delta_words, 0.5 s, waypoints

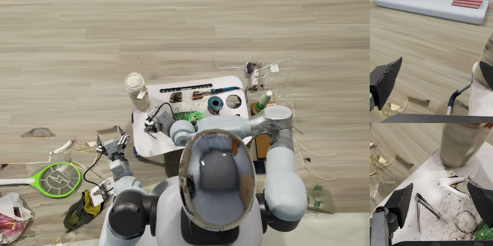R -175 1136 421, -53 71 47, 66 0 75, 68. L -348 1075 344, -42 26 87, 90 0 43, 92. Camera 1513, -1 94 33, 100 1 0

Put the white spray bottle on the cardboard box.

R left 16 up 112 away 74 tipaway 6 cw 5 tipleft 6 open 25 L tipaway 0
